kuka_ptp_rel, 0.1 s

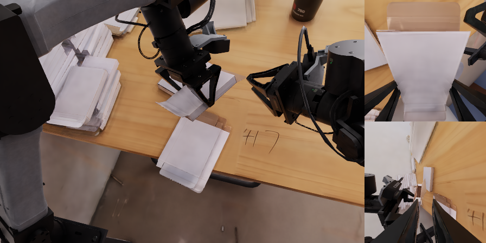R joints 27 95 45 22 -25 69, 362 -43 125, 51 74 -44, -14 -43 -89, 28. L joints -26 123 108 -81 25 10, 326 74 114, -26 -34 -90, -51 -75 43, 87. Camera 40 -10 558, 43 19 -88, 23 -97 -10

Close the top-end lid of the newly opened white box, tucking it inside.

R: PTP_REL {A1 -0.06, A2 1.48, A3 0.17, A4 2.36, A5 -0.35, A6 0.08}
R: GRIP(26.3)
L: GRIP(83.3)
